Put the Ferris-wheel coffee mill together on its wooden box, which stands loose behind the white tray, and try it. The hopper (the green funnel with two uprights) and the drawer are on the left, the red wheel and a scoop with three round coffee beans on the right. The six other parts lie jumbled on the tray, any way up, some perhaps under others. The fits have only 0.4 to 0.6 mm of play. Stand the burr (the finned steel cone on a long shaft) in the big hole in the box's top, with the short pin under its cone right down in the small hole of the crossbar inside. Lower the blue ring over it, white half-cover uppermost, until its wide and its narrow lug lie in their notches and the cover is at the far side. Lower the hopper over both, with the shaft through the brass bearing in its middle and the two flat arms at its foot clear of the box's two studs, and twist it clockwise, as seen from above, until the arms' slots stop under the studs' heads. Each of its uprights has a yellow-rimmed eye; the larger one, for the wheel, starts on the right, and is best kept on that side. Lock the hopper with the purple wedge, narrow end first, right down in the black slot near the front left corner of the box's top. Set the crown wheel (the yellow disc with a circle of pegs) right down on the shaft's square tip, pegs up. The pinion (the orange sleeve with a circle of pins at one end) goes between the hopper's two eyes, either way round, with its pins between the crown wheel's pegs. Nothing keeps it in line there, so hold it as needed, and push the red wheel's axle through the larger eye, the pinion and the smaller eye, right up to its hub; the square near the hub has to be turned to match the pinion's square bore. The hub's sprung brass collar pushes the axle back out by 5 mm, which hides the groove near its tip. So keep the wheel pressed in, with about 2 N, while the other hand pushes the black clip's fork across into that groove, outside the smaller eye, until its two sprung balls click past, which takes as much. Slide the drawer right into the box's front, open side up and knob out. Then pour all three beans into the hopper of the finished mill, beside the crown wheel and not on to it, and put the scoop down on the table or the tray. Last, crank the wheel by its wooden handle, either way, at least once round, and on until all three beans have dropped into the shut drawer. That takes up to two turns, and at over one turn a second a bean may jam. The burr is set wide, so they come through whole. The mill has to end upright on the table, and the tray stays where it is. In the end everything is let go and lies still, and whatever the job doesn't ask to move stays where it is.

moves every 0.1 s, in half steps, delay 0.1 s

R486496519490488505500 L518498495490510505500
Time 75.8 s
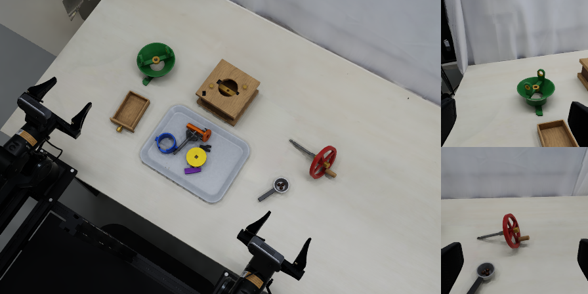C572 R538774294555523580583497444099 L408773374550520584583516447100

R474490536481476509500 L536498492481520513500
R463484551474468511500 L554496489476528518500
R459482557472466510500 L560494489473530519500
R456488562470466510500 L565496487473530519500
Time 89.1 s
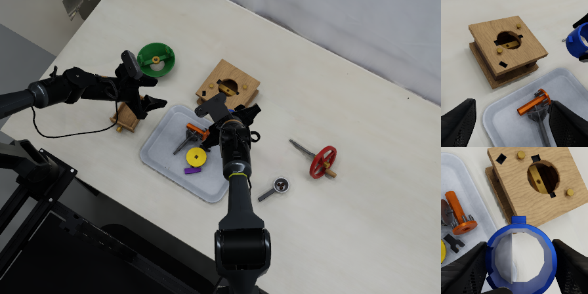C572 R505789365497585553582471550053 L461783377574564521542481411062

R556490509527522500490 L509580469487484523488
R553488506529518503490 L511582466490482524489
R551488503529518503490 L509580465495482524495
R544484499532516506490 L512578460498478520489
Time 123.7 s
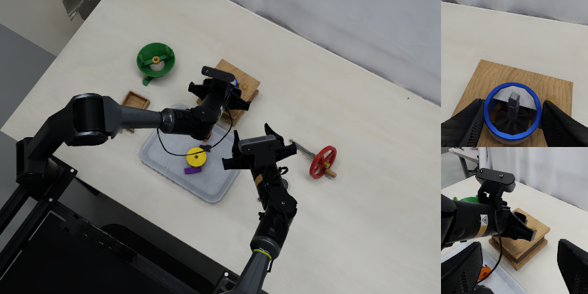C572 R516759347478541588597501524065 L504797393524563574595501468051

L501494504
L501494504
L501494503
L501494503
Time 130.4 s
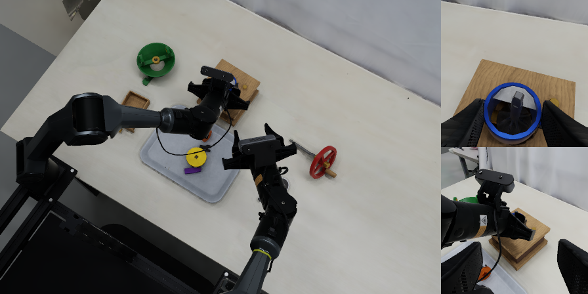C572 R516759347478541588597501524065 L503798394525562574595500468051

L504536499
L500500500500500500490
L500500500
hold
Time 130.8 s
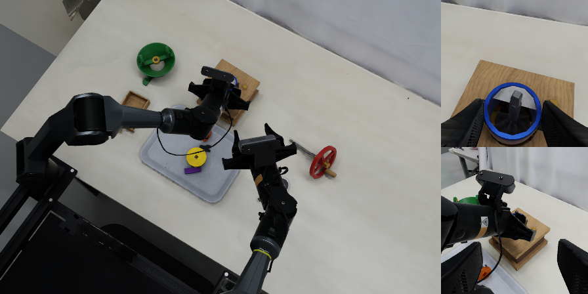C572 R516759347478541588597501524065 L504798394525562574595500468051

L499504502
L497498503
L495492503497498501490
L495490503
L495490503
L499492504
L501492503
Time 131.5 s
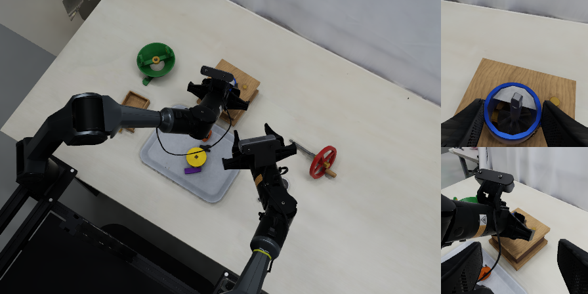C572 R516759347478541588597501524065 L503798394524563574595501468051

L501492503
L503492503
L503492503
L503494503
L501494503
L501496503
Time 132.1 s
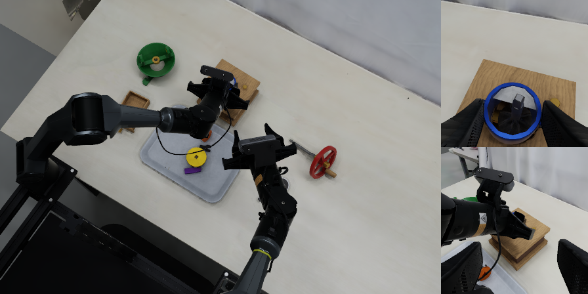C572 R516759347478541588597501524065 L503797394524563574595501468051

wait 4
L503504499
L503506499497502501490
L502508501
L502512501
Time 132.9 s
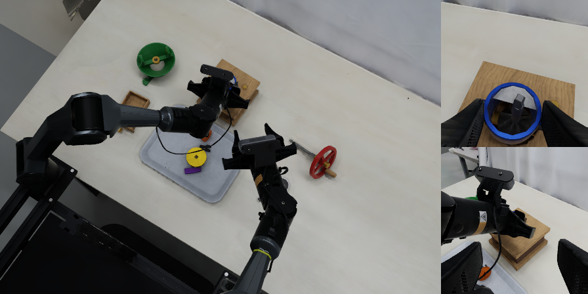C572 R516759347478541588597501524065 L503797394524563574595501468051

L504514499
L505516497
L507516498
L507518498
L507522498
L507524498
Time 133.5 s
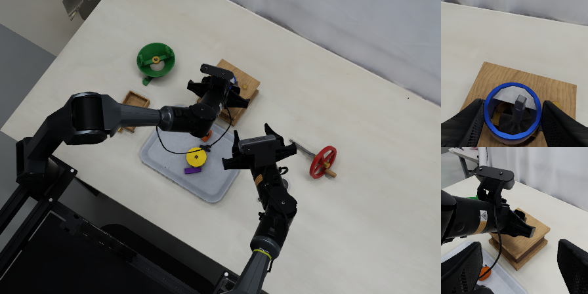C572 R516759347478541588597501524065 L503797394524563574595501468051

L509526499
L509528499
L507530498
L507534498
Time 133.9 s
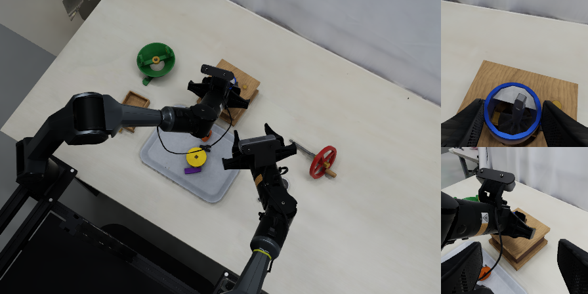C572 R516759347478541588597501524065 L503798395524563574595501469051

L506536495
L504538495
L504536495
L502538494
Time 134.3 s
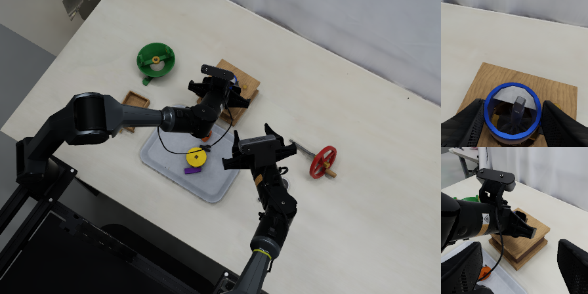C572 R516759347478541588597501524065 L504798395524562575595500469051

L502536494
L502536494
L502538494
L500500500500500500490
L500500500
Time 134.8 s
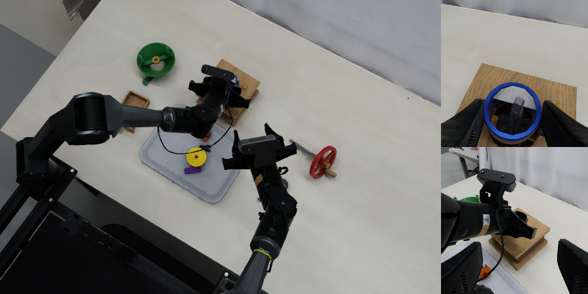C572 R516759347478541588597501524065 L504798395525561575595500468051

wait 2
L499498496
L499494489497500501490
L500490487
L498486485496502501490
L498486485
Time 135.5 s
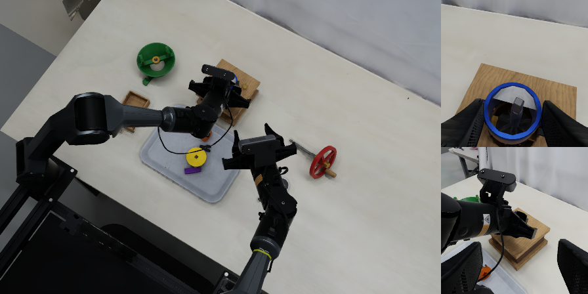C572 R516759347478541588597501524065 L504798395525562575595501468051

L498484485
L500484485
L500486487
L500486487
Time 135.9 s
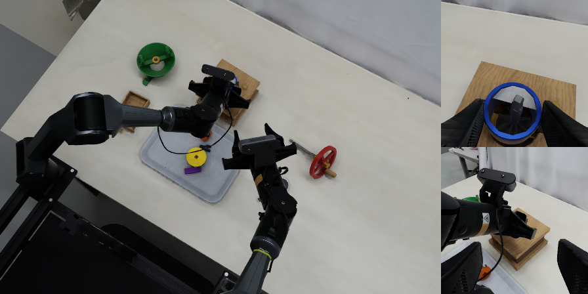C572 R516759347478541588597501524065 L504798395524563574595501468051

L500486487
L500486487
L499486489
L499486497
L497488501
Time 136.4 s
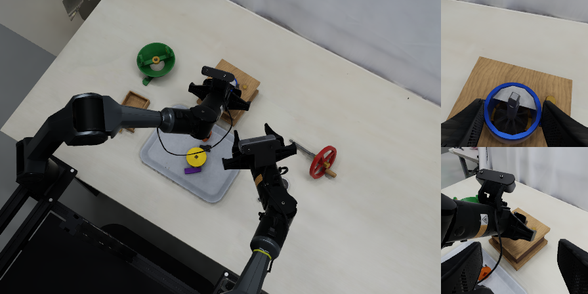C572 R516759347478541588597501524065 L504798393525564573595500468051

L499490504
L498490506
L498494506
L498494506
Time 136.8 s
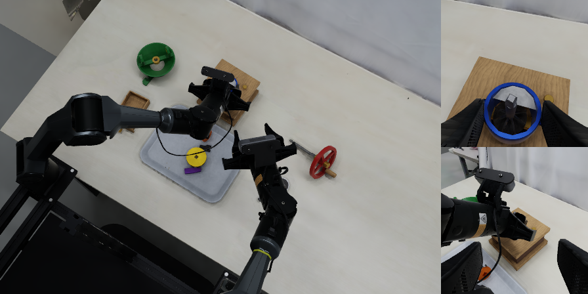C572 R516759347478541588597501524065 L504797392525564573595499468051

L499496504
L499496504
L501498504
hold
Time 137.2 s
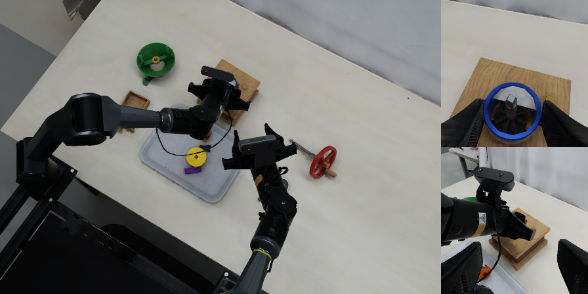C572 R516759347478541588597501524065 L504797393525564573595500468051

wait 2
L501502503
L501506503
L501508503501500503490
L501510503
L501514503
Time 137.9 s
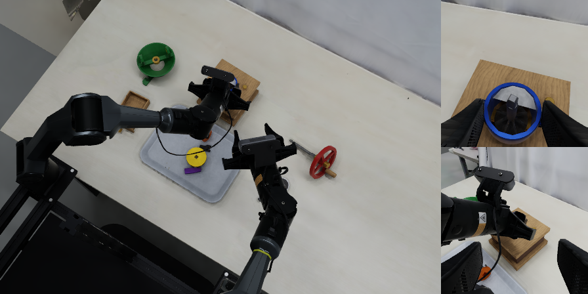C572 R516759347478541588597501524065 L504796393525563573595500467051

L501516503
L501518503
L501518503
L503518503
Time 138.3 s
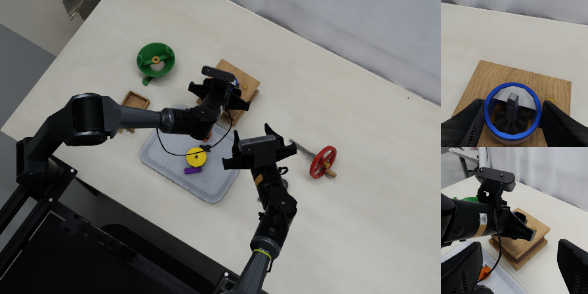C572 R516759347478541588597501524065 L504797393525563574594501467051

L504520501
L504524501
L504526501
L504526501
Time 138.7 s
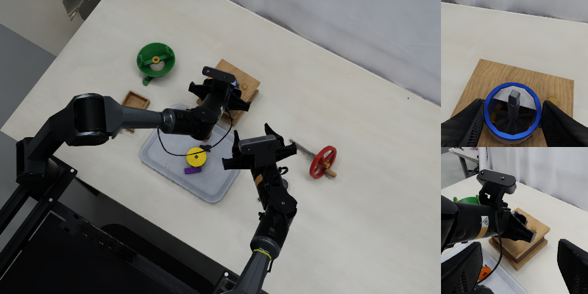C572 R516759347478541588597501524065 L504798393524562574594502467050

L504530499
L503530499
L503528499
L501524498
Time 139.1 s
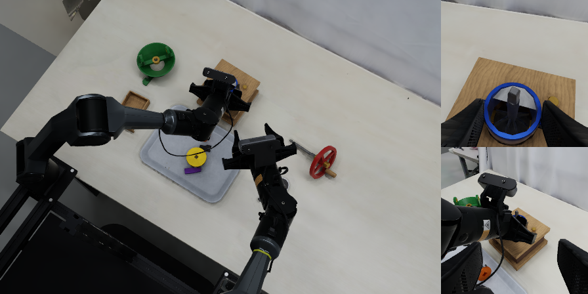C572 R516759347478541588597501524065 L504800394524562575595502468050

L501522498
L501522498
L501522498
L501520498
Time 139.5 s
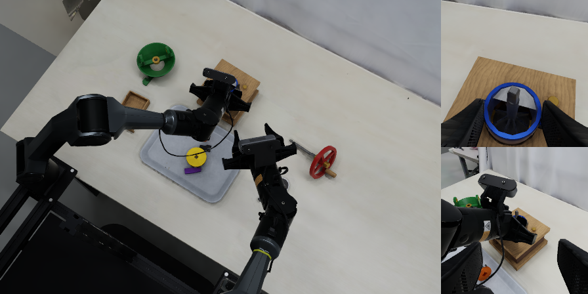C572 R516759347478541588597501524065 L504800394524562575595501468050

L501518498
L501510498
L501504498
L501504498
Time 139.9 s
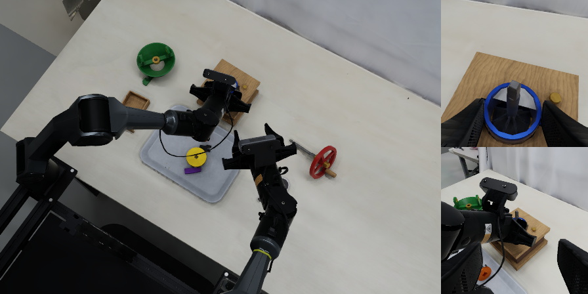C572 R516759347478541588597501524065 L504802394524563574595501468050

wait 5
L501502498500500500514
L500502500500500500514
L498502499500500500509
hold
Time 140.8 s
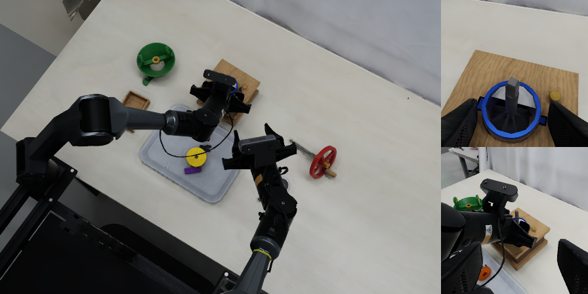C572 R516759347478541588597501524065 L504803393525563573594501467062

L499496502
L499494502
L497472491
L491450481
L474420490500492500507
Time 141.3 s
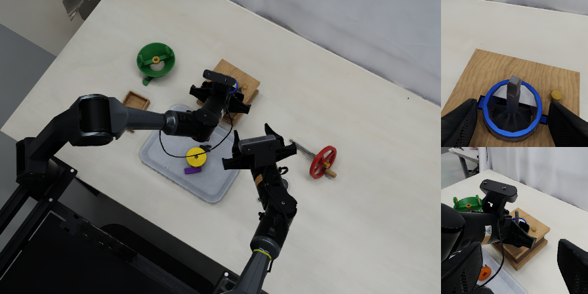C572 R516759347478541588597501524065 L504802393525563573594501467063

L460400500498484499507
L440392523494476500512
L431390541492470500509
L421424551489468501510
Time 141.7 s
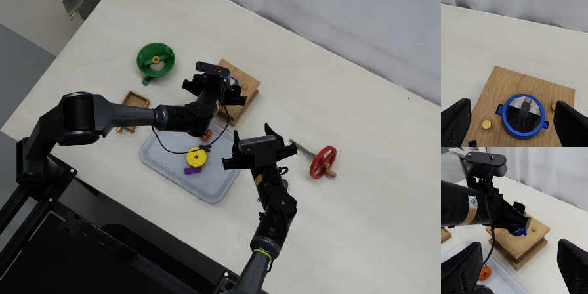C572 R516759347478541588597501524065 L499788394520564574597500474075

L416460554487466500507
L434486538489474501500
L437510533489474501505
L434528530491474501505
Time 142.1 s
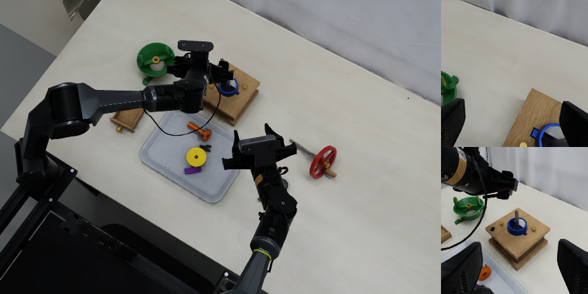C572 R516759347478541588597501524065 L488781403508568573600499491085

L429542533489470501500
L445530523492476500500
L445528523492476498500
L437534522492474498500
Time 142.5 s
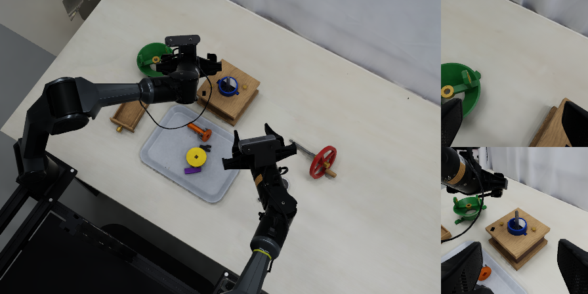C572 R516759347478541588597501524065 L478787408497571571600500504088

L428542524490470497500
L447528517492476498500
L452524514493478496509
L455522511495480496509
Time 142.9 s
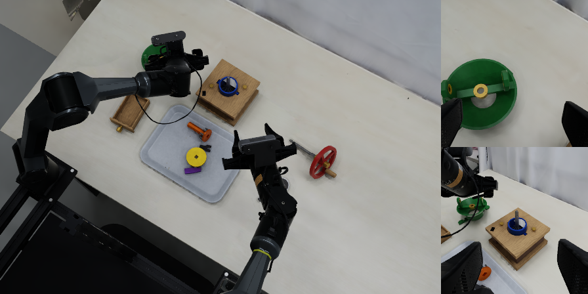C572 R516759347478541588597501524065 L468793412487573567598501518091

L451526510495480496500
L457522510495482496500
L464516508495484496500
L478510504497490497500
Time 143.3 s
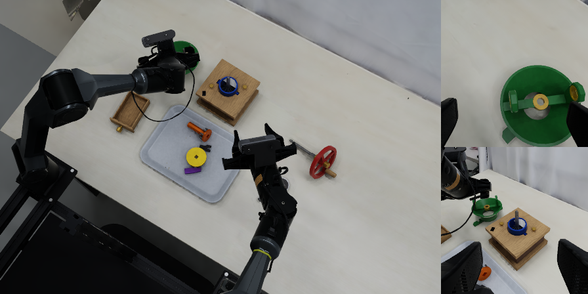C572 R516759347478541588597501524065 L461797414481575564596501528097

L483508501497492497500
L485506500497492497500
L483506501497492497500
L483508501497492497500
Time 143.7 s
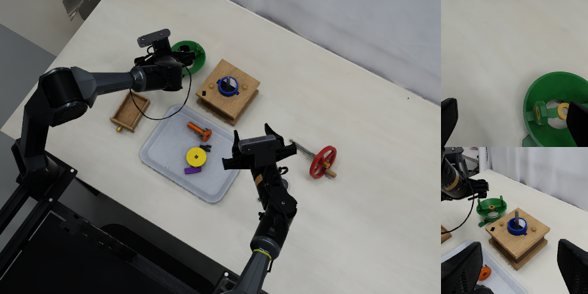C572 R516759347478541588597501524065 L458799414478575562595501532097

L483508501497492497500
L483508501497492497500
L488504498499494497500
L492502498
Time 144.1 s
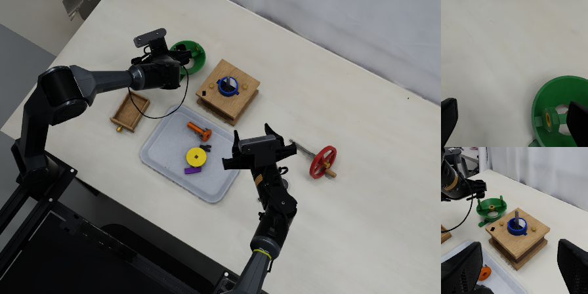C572 R516759347478541588597501524065 L455800415476576561594501535097

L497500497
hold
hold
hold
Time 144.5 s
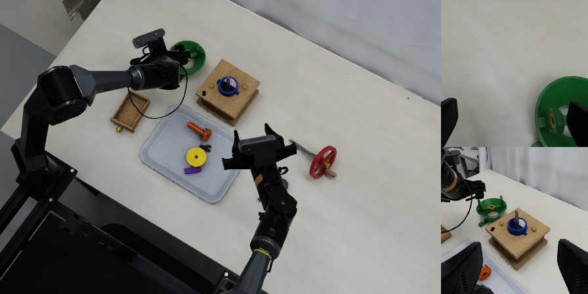C572 R516759347478541588597501524065 L454801415476576560593501536097

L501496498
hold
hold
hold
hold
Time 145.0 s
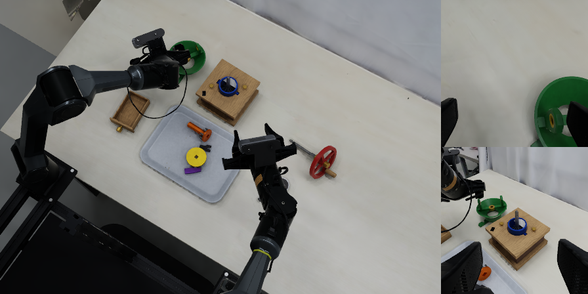C572 R516759347478541588597501524065 L454800415476576560593500537097

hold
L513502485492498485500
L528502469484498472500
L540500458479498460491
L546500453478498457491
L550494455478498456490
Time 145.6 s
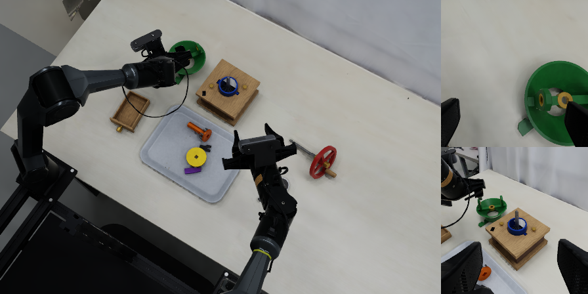C572 R516759347478541588597501524065 L459800410488584553591488540091

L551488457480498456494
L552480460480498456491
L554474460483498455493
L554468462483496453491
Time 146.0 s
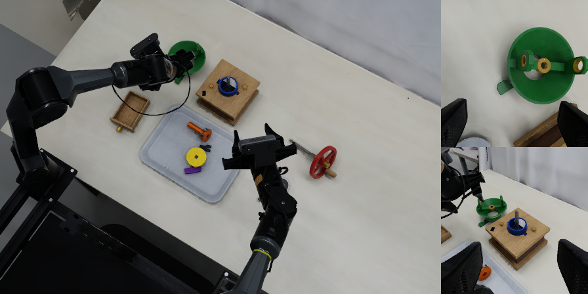C572 R516759347478541588597501524065 L466798403508590543584471545079

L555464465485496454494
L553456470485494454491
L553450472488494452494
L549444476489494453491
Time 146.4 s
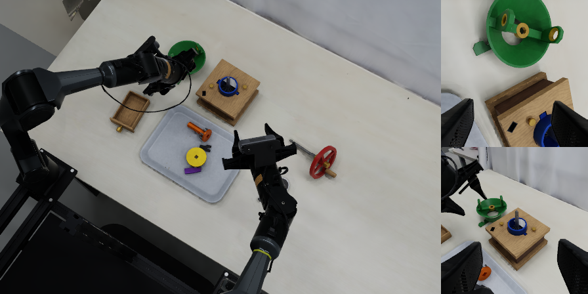C572 R516759347478541588597501524065 L474791397530589536572455552067

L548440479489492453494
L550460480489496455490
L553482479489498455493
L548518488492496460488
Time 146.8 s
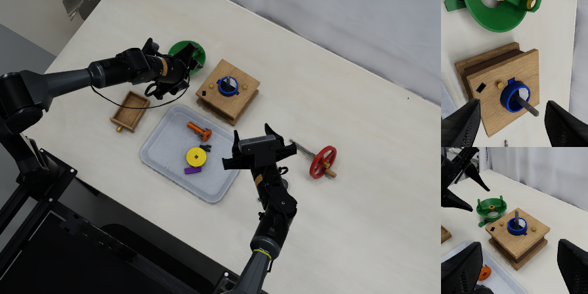C572 R516759347478541588597500524065 L482784393550581532556442559055

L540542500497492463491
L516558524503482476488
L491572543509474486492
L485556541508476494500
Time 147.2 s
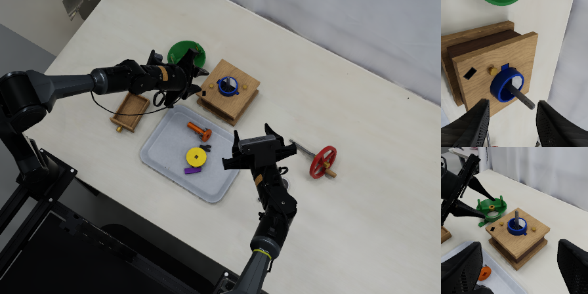C572 R516759347478541588597500524065 L486790393562571533540435564040

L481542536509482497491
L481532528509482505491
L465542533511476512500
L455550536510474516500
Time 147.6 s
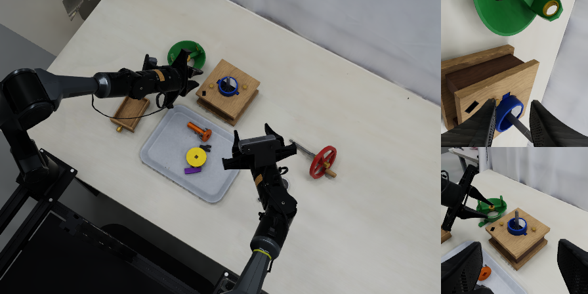C572 R516759347478541588597500524065 L482796398560568542531431566030

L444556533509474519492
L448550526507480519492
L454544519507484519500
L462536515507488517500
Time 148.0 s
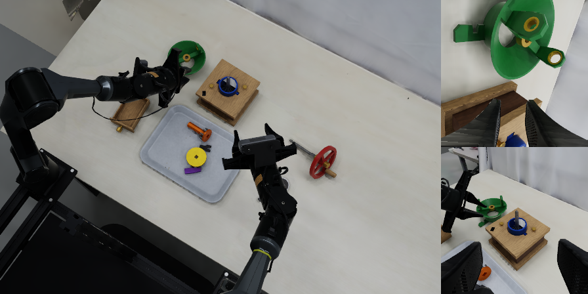C572 R516759347478541588597500524065 L474802403548570553526431568022

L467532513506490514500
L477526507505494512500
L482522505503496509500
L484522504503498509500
